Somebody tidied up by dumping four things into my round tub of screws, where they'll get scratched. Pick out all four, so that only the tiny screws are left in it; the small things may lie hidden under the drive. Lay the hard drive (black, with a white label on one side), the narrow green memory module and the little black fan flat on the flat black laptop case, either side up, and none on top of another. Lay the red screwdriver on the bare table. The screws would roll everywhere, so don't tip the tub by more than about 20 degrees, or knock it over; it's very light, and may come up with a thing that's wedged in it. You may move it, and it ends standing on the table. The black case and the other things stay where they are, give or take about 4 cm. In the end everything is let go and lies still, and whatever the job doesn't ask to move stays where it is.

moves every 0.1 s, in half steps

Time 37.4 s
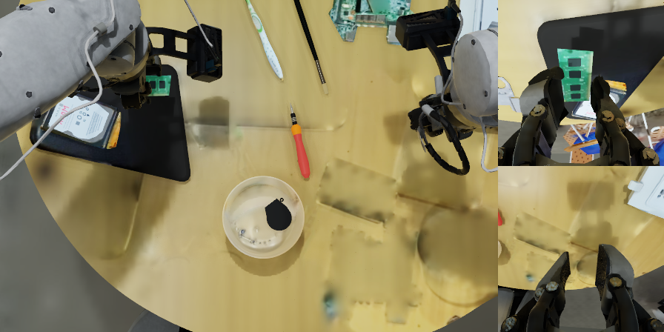C583 R565682288501600500598499521028e611592232 L465695306501600499503499400026e428592249

L487536517500498500490
L481540515
L484534512
L489528509500498500490
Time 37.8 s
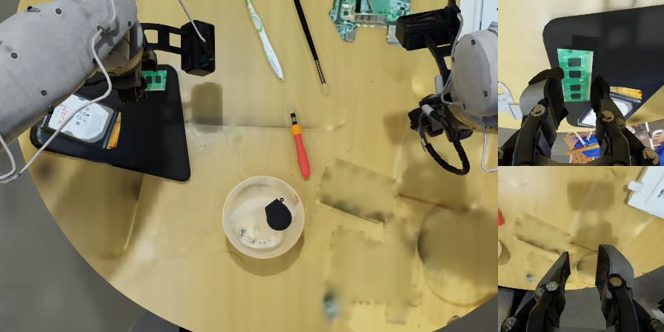C583 R565682288501600500598499521028e611592232 L462702310501600500504500400026e431597249

L491522508
L493514504
L497514499
L499516498
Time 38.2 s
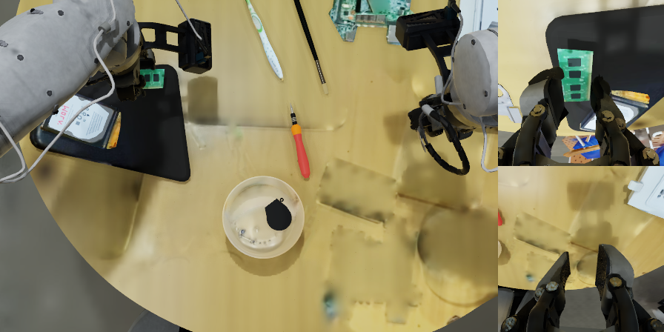C583 R565682288501600500598499521028e611592232 L461704311502600500505500400026e433600249

L499518498
L499518498
L499518498
L500512496
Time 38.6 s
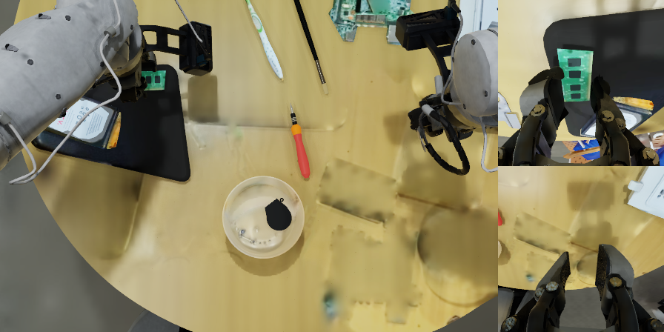C583 R565682288501600500598499521028e611592232 L461707311502600500505500400026e435602249

L498506497499500503516
L499504498499500503516
L501504497500500500514
L500504496
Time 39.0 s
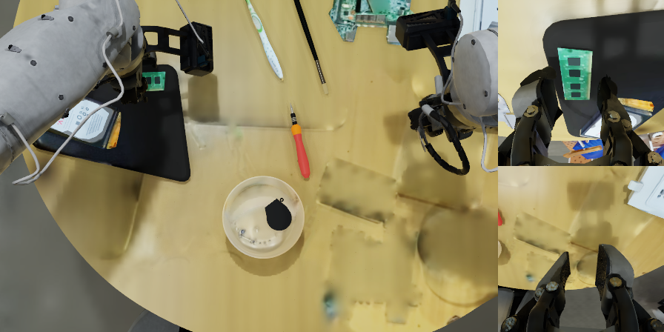C583 R565682288501600500598499521028e611592232 L461707311501600500505500400041e435603249

L498504497
hold
hold
hold
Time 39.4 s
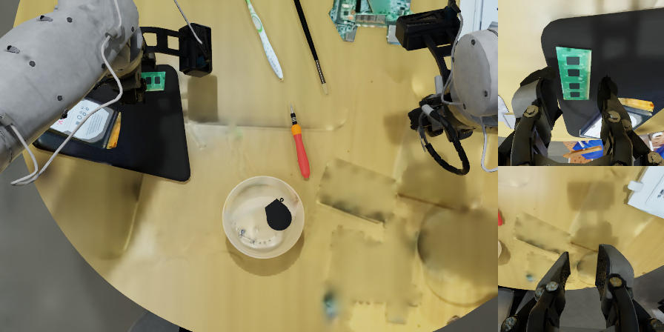C583 R565682288501600500598499521028e611592232 L461707311501600500505500400041e434602249

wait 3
L503474498
L506450494500498500500
L527432478501488497500
L549432456502480495500
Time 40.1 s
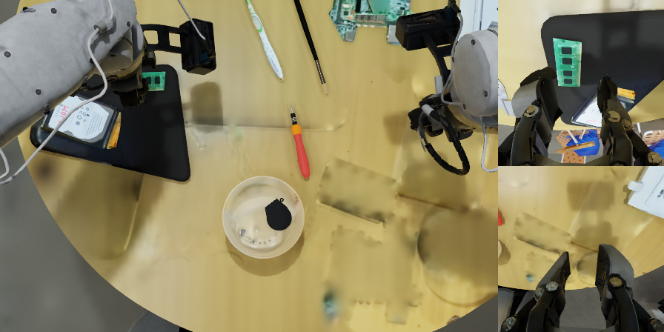C583 R565682288501600500598499521028e611592232 L464699307501600500512500401041e429595249

L561450445501484493500
L557470447502486495500
L550482451500488496500
L550484451500488496500
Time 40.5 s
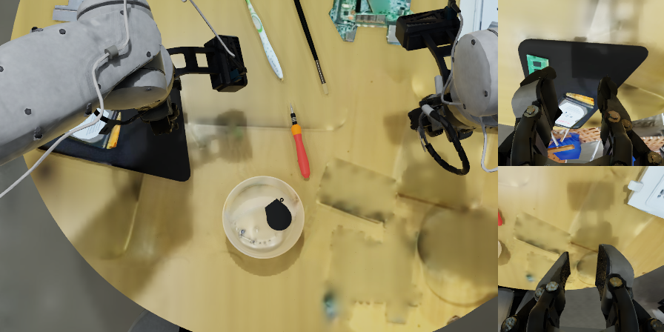C583 R565682288501600500598499521028e611592232 L475693296504600501523500403041e425589249

L550484451500486496500e486500496
L551486448500488496500e487504498
L553490447500488496500
L553490444500486496500
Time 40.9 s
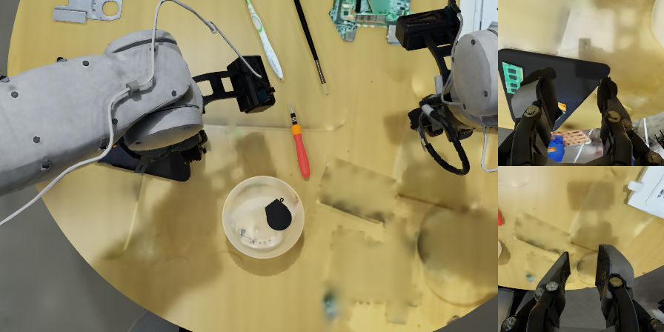C583 R565682288501600500598499521028e611592232 L485691287506600502533500406041e424589249

L553490447500488496500
L553494447500488496507
L554498446502486495507
L553498447500488496505
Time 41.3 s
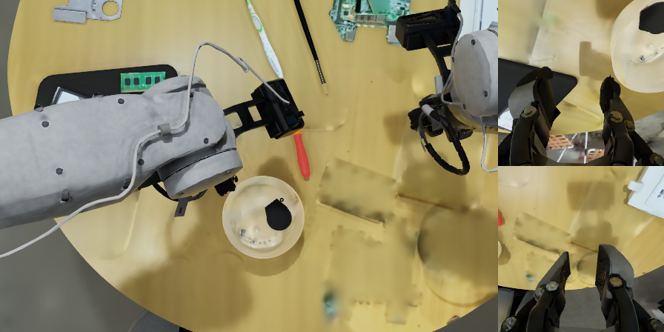C583 R565682288501600500598499521028e611592232 L495691277509600504543500410047e426590249

L552500445500488496509
L553502447501486497508e516528500
L551504448500488496505e516532500
L535502464500494496500
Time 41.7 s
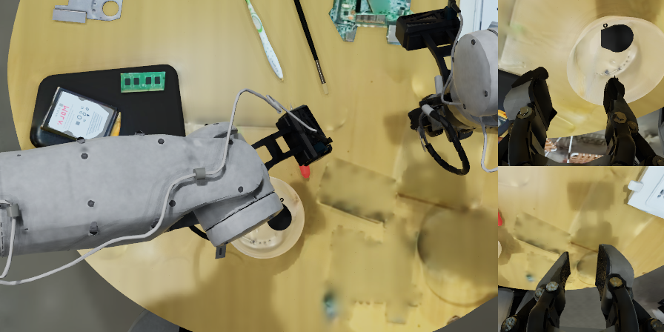C583 R565682288501600500598499521028e611592232 L504691267510599506551500414054e429594249

L526502474499496498508
L526502476499494498508
L526502474501494497505
L522500478501494497500
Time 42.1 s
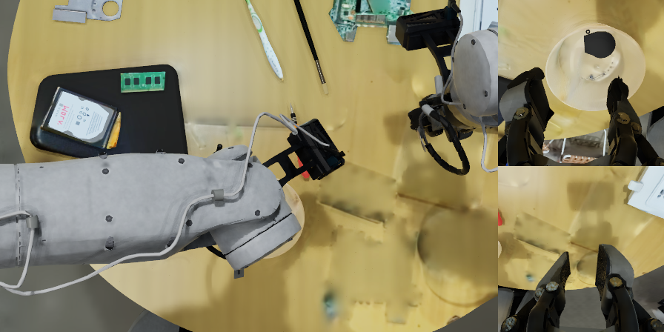C583 R565682288501600500598499521028e611592232 L508692263511599507555500416062e431596250

L519500480
L515500487499496498500
L512500489
L512498489
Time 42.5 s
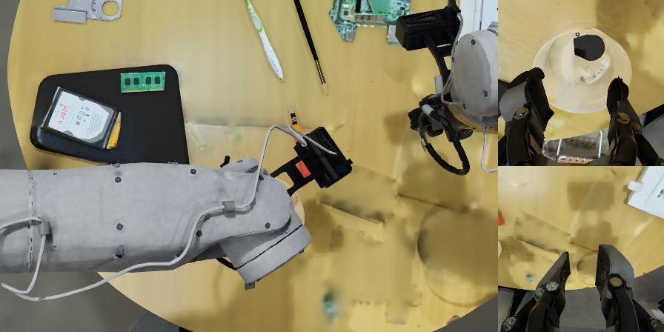C583 R565682288501600500598499521028e611592232 L510692260511599508557500418062e433597250

L512498489499496498500
L512500489
L509500492
L506498494
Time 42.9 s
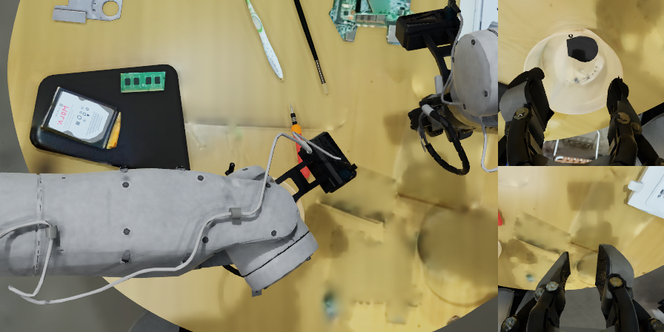C583 R565682288501600500598499521028e611592232 L512693259511599508558500418062e434598249

L503498498
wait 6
L501524502503502494500
L501548502505506488500
L495560498501504493500
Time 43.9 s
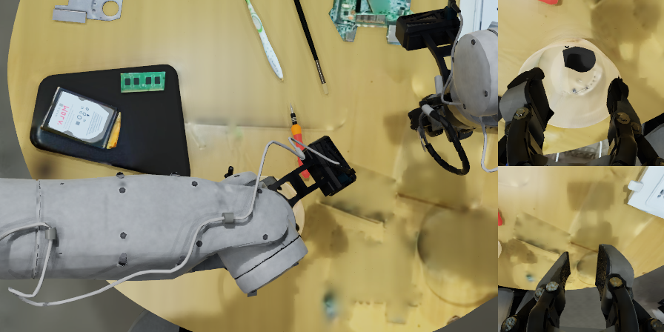C583 R565682288501600500598499521028e611592232 L513698259518598509556498417062e433601249

L494554501
L498542504
L497524499
L498520501
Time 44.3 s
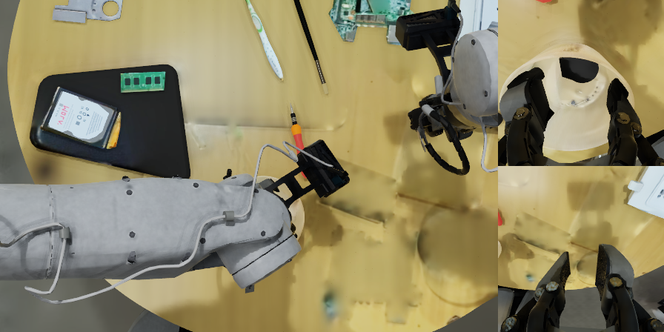C583 R565682288501600500598499521028e611592232 L513705259518598509556497417062e433606248

L499522503
L498524501
L497518502
L497516502
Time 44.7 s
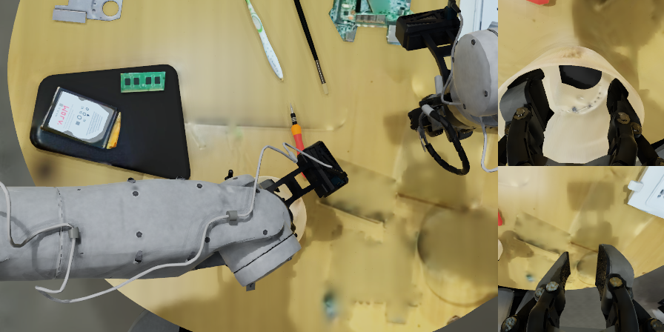C583 R565682288501600500598499521028e611592232 L514708259518598509556497417062e435608247

L499516503
L498516501
L498514501
L497510502501502502460e497514495
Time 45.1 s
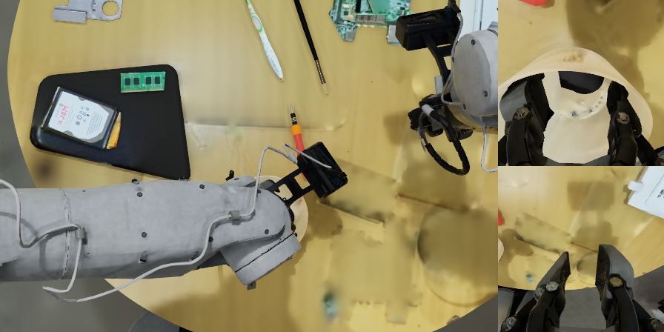C583 R565682288501600500598499521028e611592232 L514711259518598509556498417056e435609247

L497506502501502502460e498510497
L497502499500498500460
L497502499500498500460
L497502499500500500460
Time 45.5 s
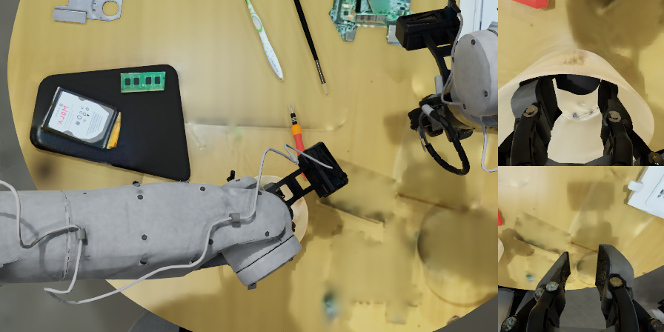C583 R565682288501600500598499521028e611592232 L514711259518598510556498417042e435610246

L496502500498500501460
L496502500
L497502499
L497502499
L497502499
L497502499
L497502499
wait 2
L497484499
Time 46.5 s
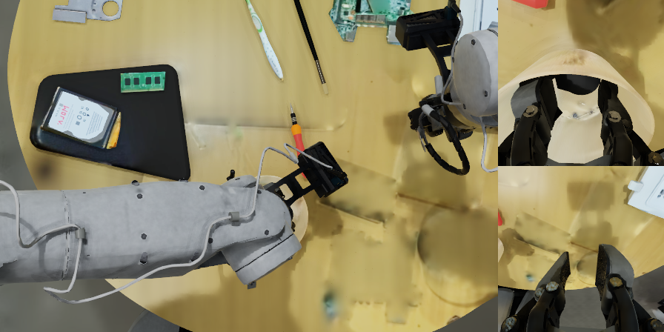C583 R565682288501600500598499521028e611592232 L514711259517598509556498417042e435610247

L497464499
L502438503
L506420506
L506414506
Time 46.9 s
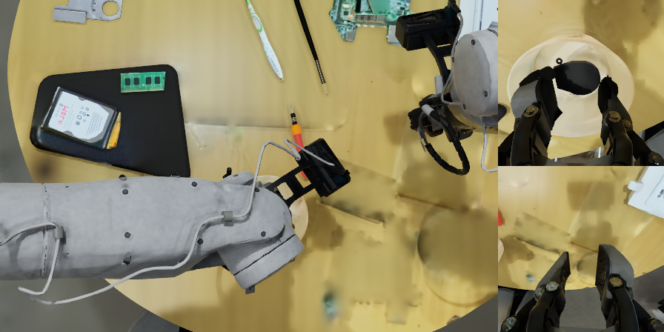C583 R565682288501600500598499521028e611592232 L513699258516598508556497417042e432604248

L506414506
L506448506e487484501
L506478506e493500499
L504496500
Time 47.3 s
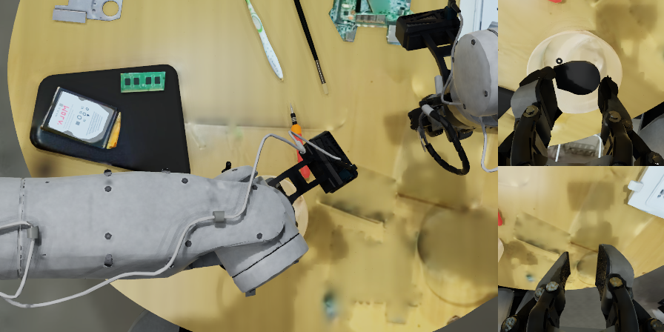C583 R565682288501600500598499521028e611592232 L513691259517598509556498417042e430600249

L505496502
L504496502
L504496502
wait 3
L478498515
L456498527
L438498537
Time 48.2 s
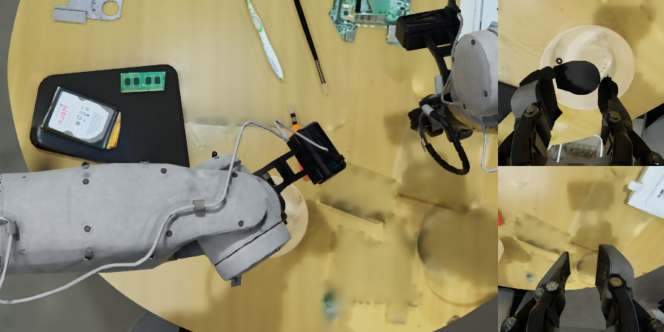C583 R565682288501600500598499521028e611592232 L508690263518598509555497417042e425599248

L434498538
L435498539
L435500539
L435502539e451500482
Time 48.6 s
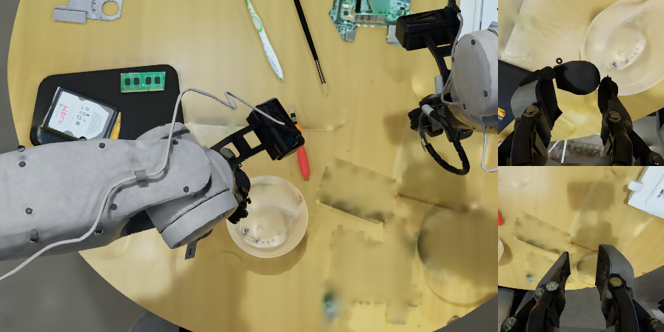C583 R565682288501600500598499521028e611592232 L496690270518598509555497417042e416597245

L435504539e452504481
L436508537
L434510538
L435512539
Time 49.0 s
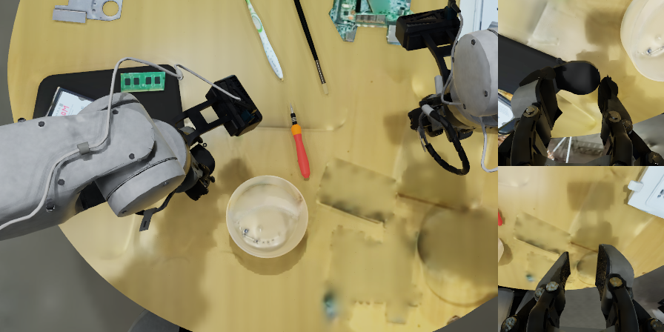C583 R565682288501600500598499521028e611592232 L483691277518598508555497417042e408597242

L435516539
L435522539502498499490
L436524537
L458518519
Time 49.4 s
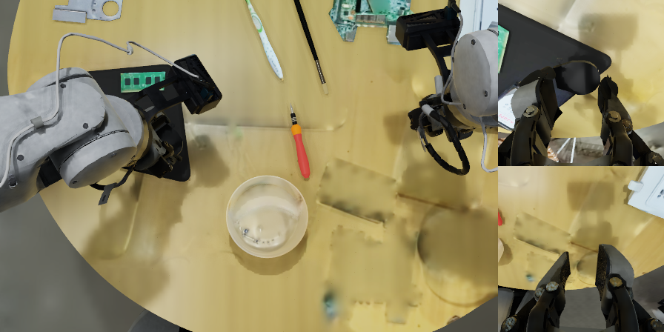C583 R565682288501600500598499521028e611592232 L472694284519598509555497417042e403597239

L475526512
L480536509
L477540508e502528495
L482534505e502526495
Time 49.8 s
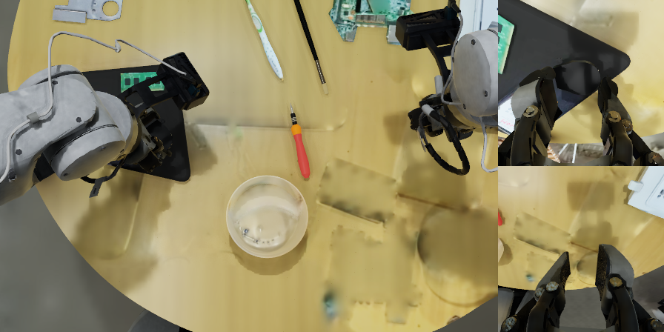C583 R565682288501600500598499521028e611592232 L468700287518598510555498417042e403600239

L489526504
L489520504
L493514504
L496514500
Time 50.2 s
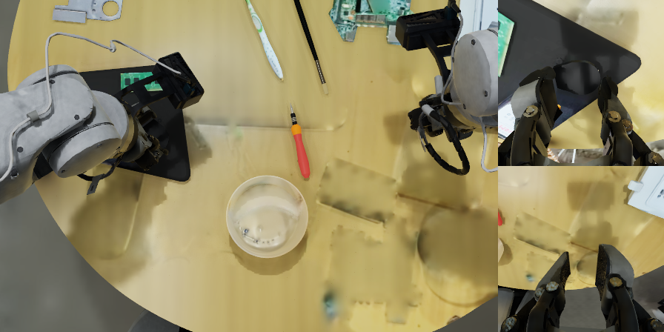C583 R565682288501600500598499521028e611592232 L467703288519598510556497417042e403602238

L497516499
L496518498
L496518498
L496516498
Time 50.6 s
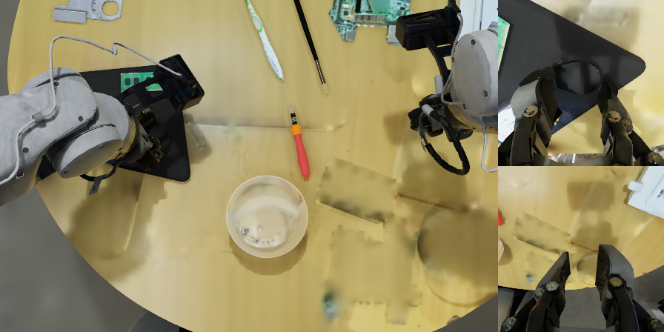C583 R565682288501600500598499521028e611592232 L467706288519598510556497417042e404603238

L498510497501500502516
L499506498501500502516
L501504497498502501515
L499504498
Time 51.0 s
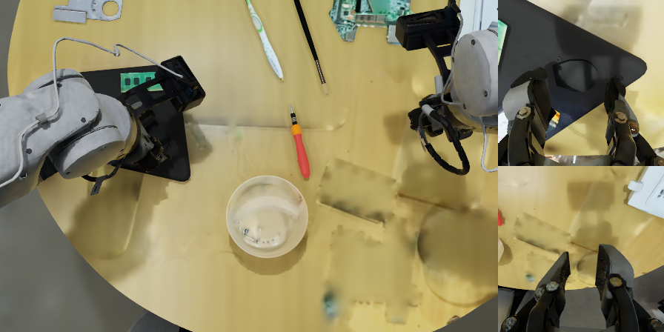C583 R565682288501600500598499521028e611592232 L467706288519598510555498417057e404603238

L496504498
L496504498
L498502497
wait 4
L499480498
L497458499
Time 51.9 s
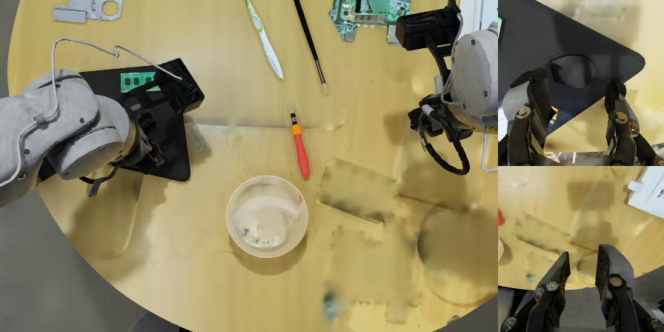C583 R565682288501600500598499521028e611592232 L466705287518598508555497417057e403602238

L496430505
L498416505
L498408505
L498408505
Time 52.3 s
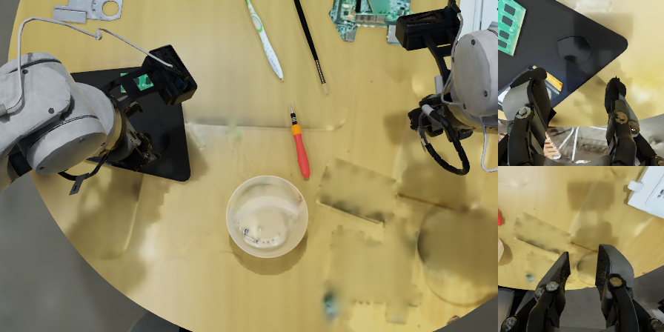C583 R565682288501600500598499521028e611592232 L465689286518598508555497417057e399596237

L499442507e481488488
L501478506e492504493
hold
hold
